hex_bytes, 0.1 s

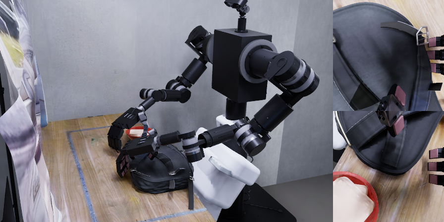R -172 844 1822, 27 47 -84, -79 60 7, 98, tips -32 87 166, 24 191 212, 18 216 187, 19 236 157. L -106 841 1579, -14 45 88, 68 -61 41, 99, tips -29 -94 162, 17 -200 201, 10 -224 176, 11 -243 145. Camera 915, 0 34 94, 100 0 0

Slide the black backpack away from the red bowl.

7F37F280080080080028A8008008008008008008008008008008008007D384780B800800800302800800800800800800800800800800800800
